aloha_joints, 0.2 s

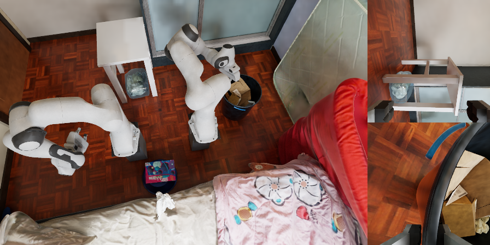R joints 26 74 -48 -120 72 140 38, 364 -550 -103, -27 -15 -95, -87 -39 31, 12. L joints 105 61 2 -122 -57 93 138, 85 547 -70, 95 -31 -5, 5 -2 100, 77. Camera -542 -30 1188, 42 -7 -90, -18 -98 0
[1.829, 1.059, 0.027, -2.132, -0.991, 1.630, 2.412, 0.99, 0.449, 1.295, -0.834, -2.090, 1.253, 2.452, 0.671, 0.16]

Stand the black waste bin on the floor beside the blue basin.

[1.829, 1.059, 0.027, -2.132, -0.991, 1.630, 2.412, 1.00, 0.548, 1.217, -0.849, -2.174, 1.231, 2.402, 0.778, 0.00]
